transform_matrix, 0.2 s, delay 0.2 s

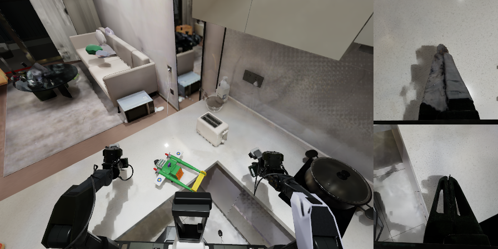R 380 -326 240, 71 4 -70, 30 -92 25, 0. L 375 382 239, 69 29 -66, 28 -95 -13, 0. Camera -50 2 966, 70 3 -72, 4 -100 0
right matrix: 0.638 0.302 0.708 0.380 0.391 -0.920 0.040 -0.326 0.664 0.251 -0.705 0.240; gripper: 0.000
left matrix: 0.668 0.283 0.688 0.375 0.100 -0.951 0.294 0.382 0.737 -0.127 -0.664 0.239; gripper: 0.000

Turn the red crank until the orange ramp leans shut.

right gripper: 0.040
left matrix: 0.670 0.277 0.689 0.376 0.097 -0.952 0.289 0.380 0.736 -0.127 -0.665 0.239; gripper: 0.040
